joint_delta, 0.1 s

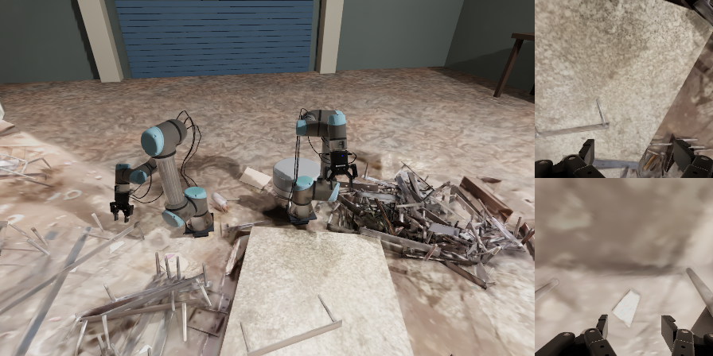R joints -38 -87 134 -130 -66 -104, -40 -739 123, 38 -17 -91, 44 90 2, 63. L joints 71 -127 113 -104 -81 -15, 377 360 486, 48 0 -88, 2 100 1, 88. Camera 1375 -144 1206, -84 15 -53, 17 98 0

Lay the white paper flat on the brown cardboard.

R462632535413665427499 L500500500500500500501
